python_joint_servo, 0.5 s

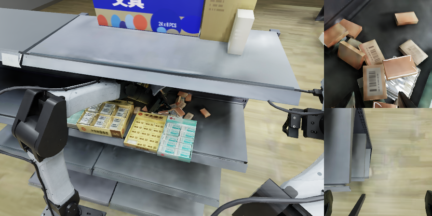R joints -41 89 111 -87 -19 -36, 277 -399 186, 51 -2 -86, -2 -100 1, 98. L joints -17 104 82 -25 32 28, 432 4 45, 39 -68 -62, -85 -52 3, 43. Camera -76 -99 557, 68 16 -72, 23 -97 0
right.servo_j([-0.718, 1.559, 1.939, -1.517, -0.330, -0.628])
right.gripper.move(0.098)
left.servo_j([-0.303, 1.816, 1.425, -0.437, 0.558, 0.485])
left.gripper.move(0.043)

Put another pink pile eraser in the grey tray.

left.servo_j([-0.305, 1.823, 1.433, -0.441, 0.537, 0.488])
